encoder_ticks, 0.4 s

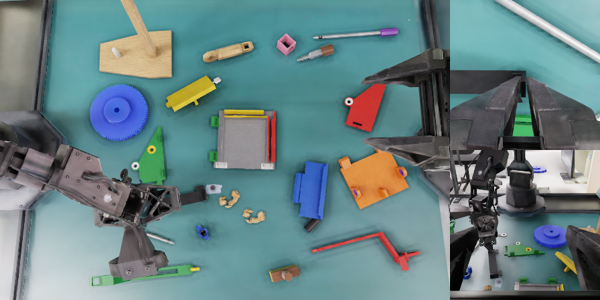R joints 1 -53 67 0 -12 -1, 4 -176 309, 1 100 1, 100 -1 2, 74. L joints -19 9 42 2 41 59, -99 181 18, 1 1 -100, -20 98 0, 3. Camera -156 -7 792, 22 4 -97, 0 -100 -5
2055,1446,2812,2044,1907,2041,74,1831,2150,2526,2066,2514,2722,3

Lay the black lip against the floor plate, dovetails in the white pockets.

2055,1446,2812,2044,1907,2041,74,1832,2123,2514,2067,2555,2722,0
